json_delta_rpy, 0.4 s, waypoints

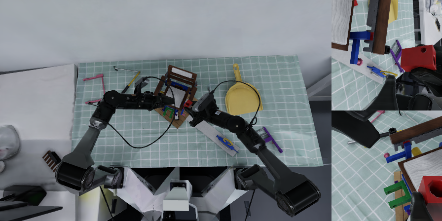R 271 -54 250, 49 70 -52, 75 -64 -16, 29. L 276 37 289, 14 -84 -52, -13 -53 84, 66. Camera 0 -11 1062, 30 6 -95, 1 -100 -6

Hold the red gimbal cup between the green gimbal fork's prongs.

{"right": {"position": {"x": 51.8, "y": 5.7, "z": 18.2}, "rotation": {"roll": 9.2, "pitch": 2.7, "yaw": 4.3}, "grip": 0.00}, "left": {"position": {"x": 28.2, "y": -13.3, "z": 8.0}, "rotation": {"roll": -7.3, "pitch": 8.4, "yaw": 2.6}, "grip": 0.67}}
